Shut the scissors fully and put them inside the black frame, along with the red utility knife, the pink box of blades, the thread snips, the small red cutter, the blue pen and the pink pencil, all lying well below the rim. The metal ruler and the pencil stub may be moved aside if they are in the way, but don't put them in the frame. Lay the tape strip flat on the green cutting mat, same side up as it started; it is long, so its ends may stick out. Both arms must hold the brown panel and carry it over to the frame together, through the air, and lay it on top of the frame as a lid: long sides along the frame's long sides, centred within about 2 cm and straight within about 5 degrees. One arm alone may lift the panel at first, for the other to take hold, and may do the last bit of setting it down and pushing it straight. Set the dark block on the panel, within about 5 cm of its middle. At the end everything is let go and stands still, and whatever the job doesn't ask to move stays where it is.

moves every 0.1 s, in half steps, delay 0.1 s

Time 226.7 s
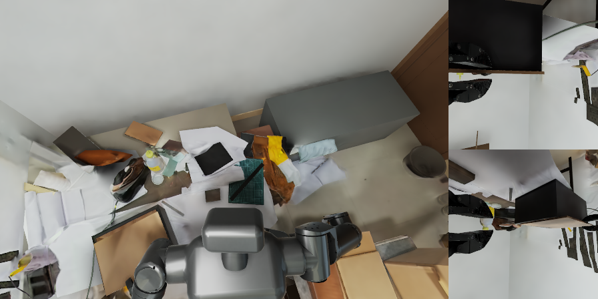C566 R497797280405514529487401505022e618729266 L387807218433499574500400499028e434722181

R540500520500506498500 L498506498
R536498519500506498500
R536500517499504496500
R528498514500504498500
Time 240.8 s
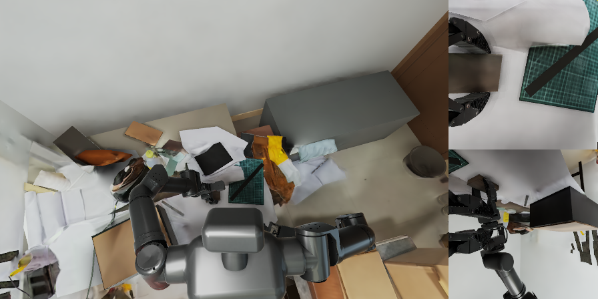C566 R510796287408517535484402507022e626721264 L486846328534594506517500401070e427713303

hold
hold
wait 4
L498478486
L494458471
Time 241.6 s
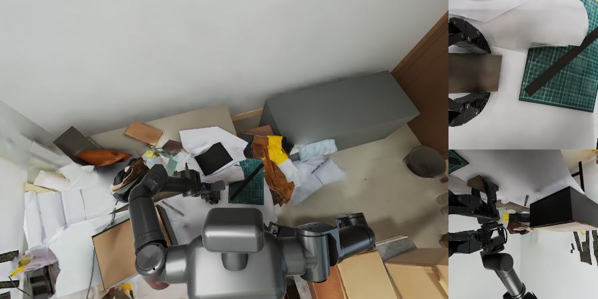C566 R510796287408517535484402507022e626721264 L486844327533594506517500401070e424710303

L485430460498496500490
L478414455498492500490
L467402461500482500490
L456400466500474498490
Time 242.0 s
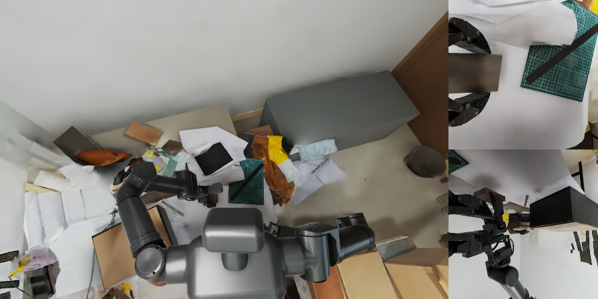C566 R510796287408517535484402507022e626721264 L482829319533594508525500403070e413700301

L452398469500470498490
L452396469500470500490
L448402465500470500490
L441408462500470498490
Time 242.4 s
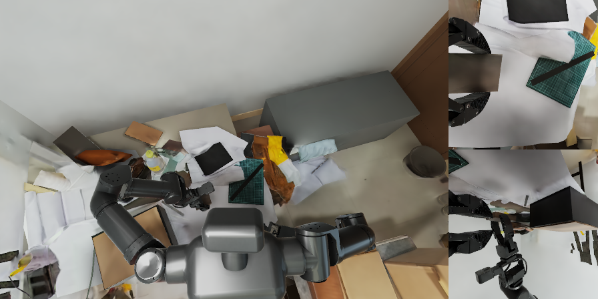C566 R510796287408517535484402507022e626721264 L471808313530594516546500411070e397688290

L439434459500476498490e433456416
L444458464500480500490e448470420
L444468464500482500490
L463480475500488500490
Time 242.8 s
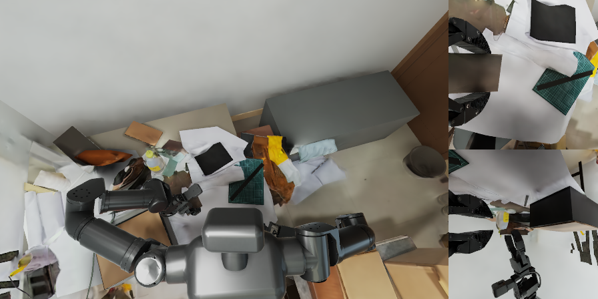C566 R510796287408517535484402507022e626721264 L459798305527594520559500419070e385681273

L463490473500490498490
L448494467500488500490
L435498455498486500490
L463496473498492498490
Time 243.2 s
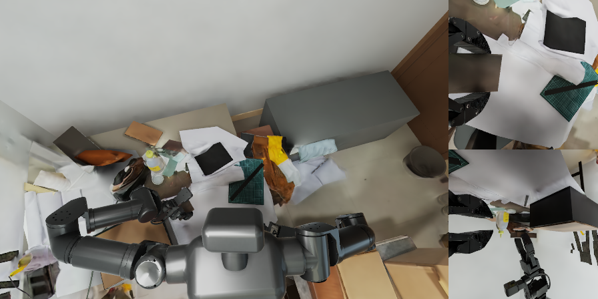C566 R510796287408517535484402507022e626721264 L448796299525594523565501424070e379684254

L463498473498490498490
L450498469500490500490
L441502458500484500490
L465496475500490498490e520530396
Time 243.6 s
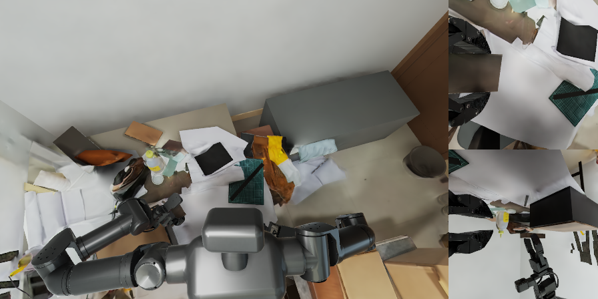C566 R510796287408517535484402507022e626721264 L438796293524594524570501429070e379690230

L461498473500490498490
L450498469500490498490
L437502455498486500490
L460500470500490500490
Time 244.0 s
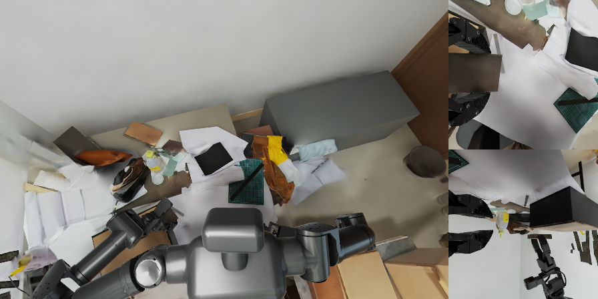C566 R510796287408517535484402507022e626721264 L429796287523594526575500434070e384691211

L458500468498490500490
L448500465498490500490
L431504456498486502490
L454502470500490500490
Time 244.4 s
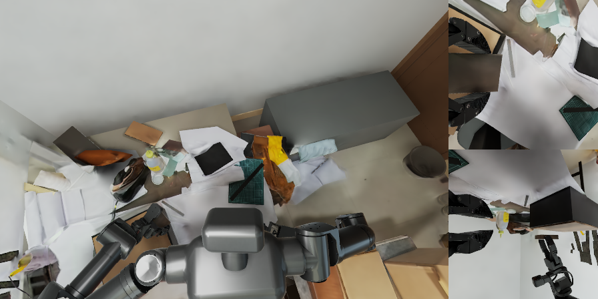C566 R510796287408517535484402507022e626721264 L419796281521594527579500439070e389687200

L454502470500490500490
L446500464500490500490
L432504454498486502490
L454502470498492502490
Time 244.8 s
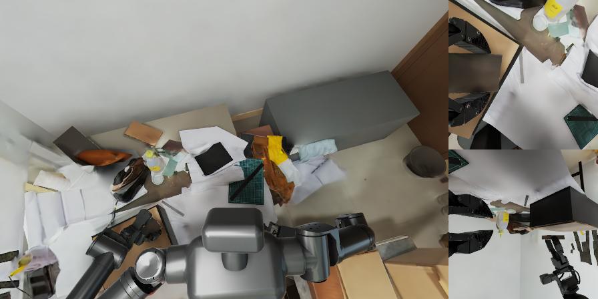C566 R510796287408517535484402507022e626721264 L409796274519594529584500445070e394683192

L454504470498492500490
L446502466500490500490
L428506454498486502490
L454504470498492500490
